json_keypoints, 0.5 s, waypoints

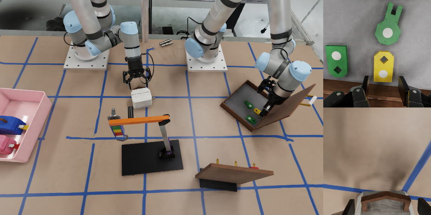R 280 -46 41, 48 12 -87, -23 97 0, 88. L 427 620 38, 6 6 -100, -71 70 0, 46. Camera 866 12 838, -50 7 -86, 3 100 6
{"right": {"points": [221.6, -60.3, 145.2, 291.9, -99.1, 40.9, 267.3, 6.3, 41.3]}, "left": {"points": [420.4, 612.4, 157.5, 403.8, 642.7, 38.0, 450.8, 596.4, 37.9]}}

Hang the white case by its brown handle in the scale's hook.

{"right": {"points": [227.8, -58.9, 134.6, 293.5, -78.0, 30.4, 278.1, -12.1, 30.6]}, "left": {"points": [420.4, 611.3, 140.5, 403.9, 641.3, 20.9, 450.5, 595.3, 20.9]}}
